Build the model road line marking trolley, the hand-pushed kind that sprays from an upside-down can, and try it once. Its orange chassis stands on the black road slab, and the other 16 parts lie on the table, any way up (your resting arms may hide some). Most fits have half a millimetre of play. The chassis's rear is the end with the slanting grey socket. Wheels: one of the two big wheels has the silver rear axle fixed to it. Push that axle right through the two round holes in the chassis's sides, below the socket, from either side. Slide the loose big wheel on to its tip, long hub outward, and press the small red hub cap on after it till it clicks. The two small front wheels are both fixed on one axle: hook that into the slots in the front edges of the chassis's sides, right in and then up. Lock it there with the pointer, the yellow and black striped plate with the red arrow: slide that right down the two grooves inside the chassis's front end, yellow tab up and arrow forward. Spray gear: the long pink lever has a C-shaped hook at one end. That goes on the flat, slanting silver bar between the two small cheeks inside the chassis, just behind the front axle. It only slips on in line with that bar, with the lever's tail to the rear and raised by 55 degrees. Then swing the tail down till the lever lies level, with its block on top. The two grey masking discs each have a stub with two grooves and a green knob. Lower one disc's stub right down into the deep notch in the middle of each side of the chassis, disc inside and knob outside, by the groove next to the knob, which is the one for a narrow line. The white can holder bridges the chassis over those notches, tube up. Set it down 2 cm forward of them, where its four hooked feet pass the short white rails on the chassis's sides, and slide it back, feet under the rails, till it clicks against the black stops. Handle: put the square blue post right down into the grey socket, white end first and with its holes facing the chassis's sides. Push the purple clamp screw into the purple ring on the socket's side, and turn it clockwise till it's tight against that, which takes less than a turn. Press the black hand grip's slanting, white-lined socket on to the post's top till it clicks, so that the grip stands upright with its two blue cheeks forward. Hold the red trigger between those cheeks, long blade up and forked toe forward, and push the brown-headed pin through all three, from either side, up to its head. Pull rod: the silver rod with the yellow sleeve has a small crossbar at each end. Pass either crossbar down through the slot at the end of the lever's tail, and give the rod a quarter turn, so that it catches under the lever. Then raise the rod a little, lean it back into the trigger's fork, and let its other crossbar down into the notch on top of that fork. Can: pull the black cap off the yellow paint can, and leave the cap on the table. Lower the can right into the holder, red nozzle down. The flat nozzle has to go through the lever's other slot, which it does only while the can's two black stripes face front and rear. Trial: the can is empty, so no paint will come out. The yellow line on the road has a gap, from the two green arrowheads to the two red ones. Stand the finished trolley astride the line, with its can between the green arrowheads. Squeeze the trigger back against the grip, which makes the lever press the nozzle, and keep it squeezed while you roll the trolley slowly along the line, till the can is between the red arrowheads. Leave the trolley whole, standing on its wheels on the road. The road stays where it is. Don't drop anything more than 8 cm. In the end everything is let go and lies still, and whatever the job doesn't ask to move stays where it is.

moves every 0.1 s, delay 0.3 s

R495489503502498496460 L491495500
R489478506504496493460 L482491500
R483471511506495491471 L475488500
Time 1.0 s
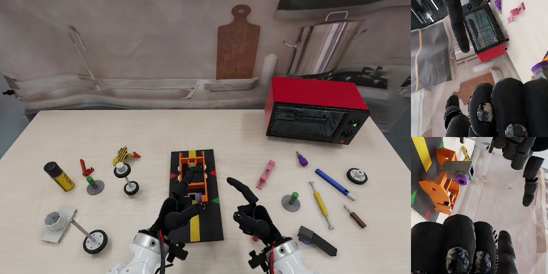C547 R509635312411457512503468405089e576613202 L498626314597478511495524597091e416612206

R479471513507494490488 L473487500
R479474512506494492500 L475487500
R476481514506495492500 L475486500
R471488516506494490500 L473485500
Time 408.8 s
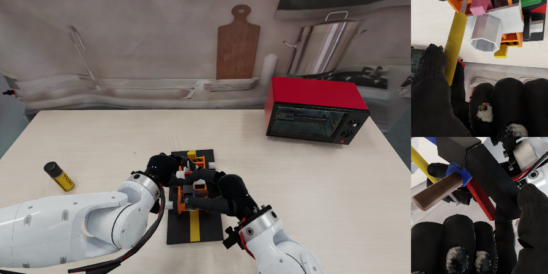C547 R487608310400498495505503400016e549616196 L488633334571570505494500600010e388574266

hold
L499502500501498502494
L498503501503497502494
L499502499
hold
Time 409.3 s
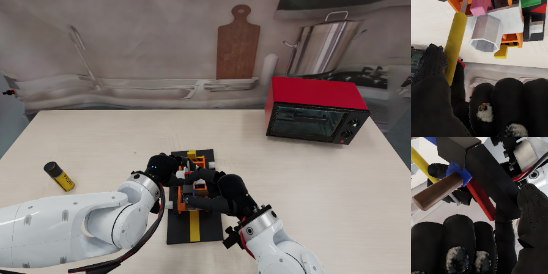C547 R487608310400498495505502400016e549616196 L487633335570571506492499600010e388574266

hold
hold
hold
L499500501
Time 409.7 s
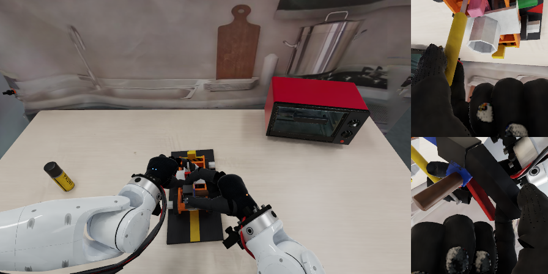C547 R487608310400498495505502400016e549616196 L487633334570571508491497600010e388575266

L499500501501500501494
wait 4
L500499502
L500499503
L500501502
L501502501
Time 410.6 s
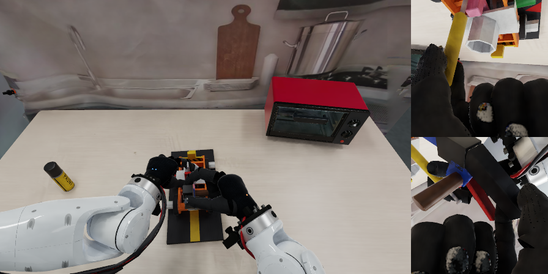C547 R487608310400498495505502400016e549616196 L487634335569571509491496600010e388575266

L502503500
L502504499
L501506498
L501507498
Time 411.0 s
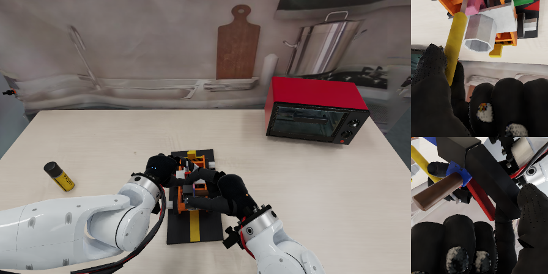C547 R487608310400498495505502400016e549616196 L487634336569572509491496600010e389575267

L500507498
L499507498
L499507497
L499507497
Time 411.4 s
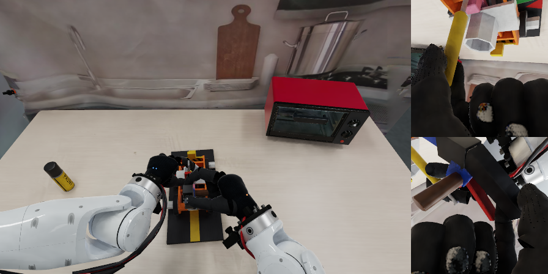C547 R487608310400498495505502400016e548616196 L487634336570571510492495599010e389575267

L499507497
L499507497
L499507497
L498507497
L498507497
L498507497
L498507497
L498507497
L498507497
L499505497
L499504496
L499503496
L500501496
L500502497
hold
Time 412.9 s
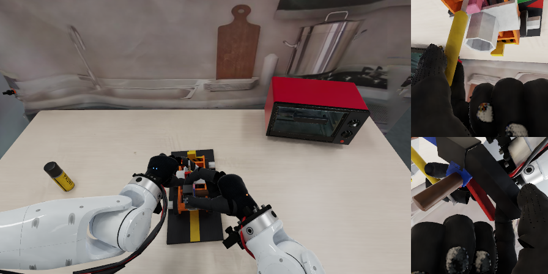C547 R487608310400498495505502400016e548616196 L487634336570571510492495599010e389575267

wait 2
L500501499501501499494
L500503498
L499505498
L500506498502501499494
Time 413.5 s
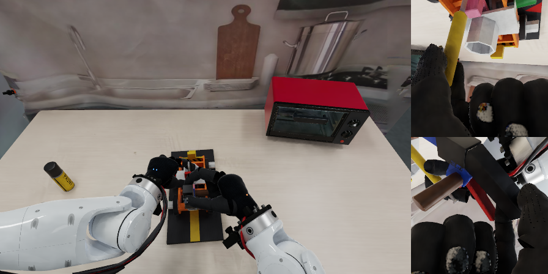C547 R487608310400498495505502400016e548616196 L487635335570571509492496600010e389576267

L500506498
L500506498501501499494
L501502500
hold
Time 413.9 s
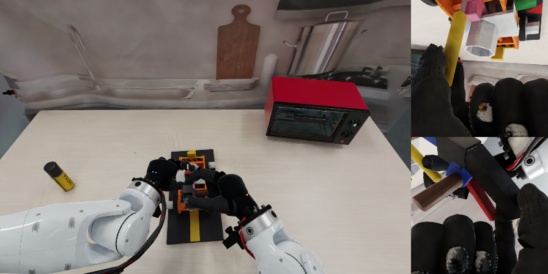C547 R487608310400498495505502400016e548616196 L487637334570571510492494600010e389576266

L502499500
L502499500
L502499500
L502499500
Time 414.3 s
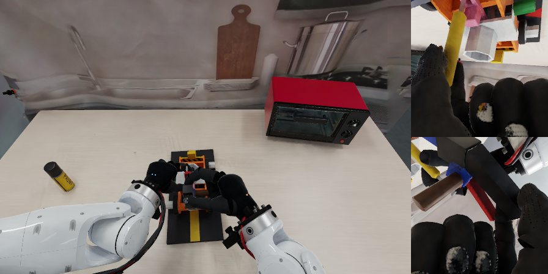C547 R487608310400498495505502400016e548616196 L487638334571570509493494600010e389577266

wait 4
L500500501500508500494
L500500502500516500494
L495500504500517502494
L495500503501517502494
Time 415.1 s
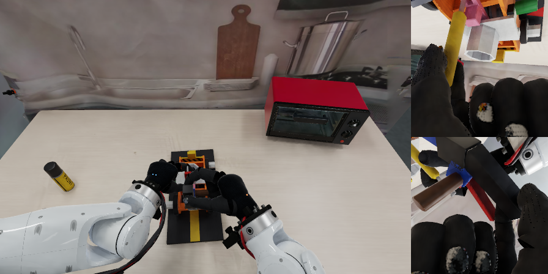C547 R487608310400498495505502400016e548616196 L488638334571570507496494600010e389576266

L495500503501517501494
L495501503500517501494
L495501503500518501494
L497500503501518501494
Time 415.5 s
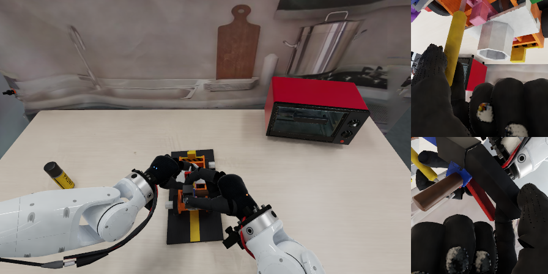C547 R487608310400498495505502400016e548616196 L488638333570570486526493596010e388571268

L496501504501517501494
L497501504500517501494
L497501502503517503494
L498500500506516504494
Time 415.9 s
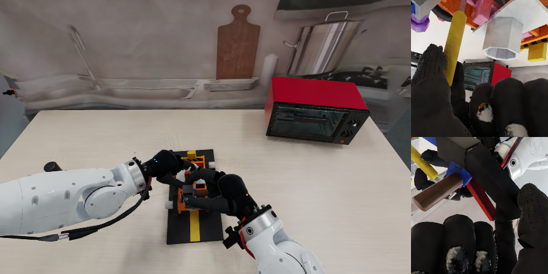C547 R487608310400498495505502400016e548616196 L488638333565570469548493587010e390569271

L498499498506515503494e508502507
L499499497505515502494e509503507
L500498498505515502494
L500499498506515503494
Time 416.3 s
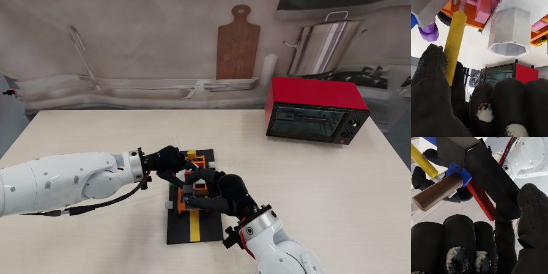C547 R487608310400498495505502400016e548616196 L487638331552574457569492571010e394568276

L500498499506515502494
L499499497506515502494
L499499500504508502494
L500499503
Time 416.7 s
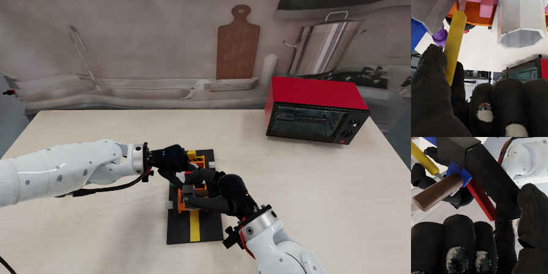C547 R487608310400498495505502400016e548616196 L487638329539579453585489552010e398568280

hold
hold
hold
hold
